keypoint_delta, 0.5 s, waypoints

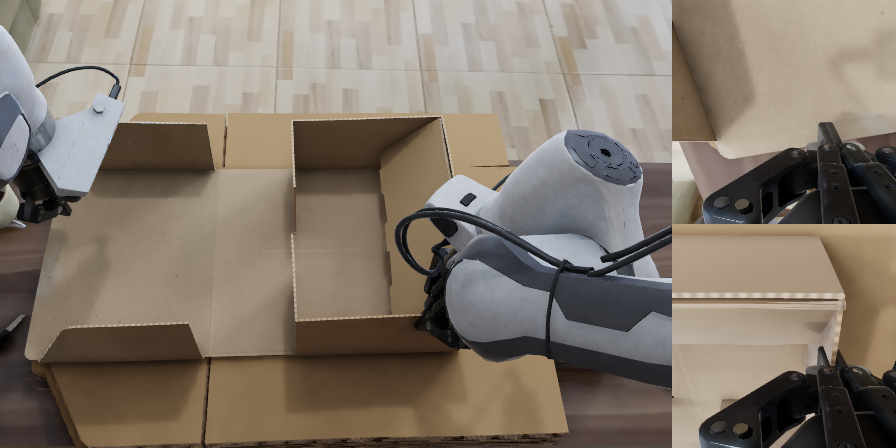R 144 743 343, -28 96 0, 4 1 -100, 3. L -353 789 530, -3 100 8, -17 7 -98, 0. Camera 899, 4 84 55, 100 -5 0

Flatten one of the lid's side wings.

R499506503505502493504502502 L550471537506499530501494529
